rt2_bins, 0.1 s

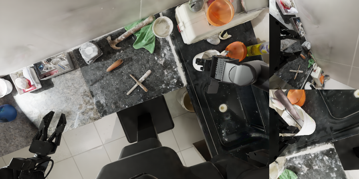R 247 -456 65, 24 -9 -97, 33 94 0, 7. L 243 297 290, 75 -48 -45, -53 -85 1, 43. Camera 286 -99 880, -9 6 -99, -34 -94 -3

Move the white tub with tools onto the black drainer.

0 128 128 128 128 128 128 255 128 128 128 128 128 128 148
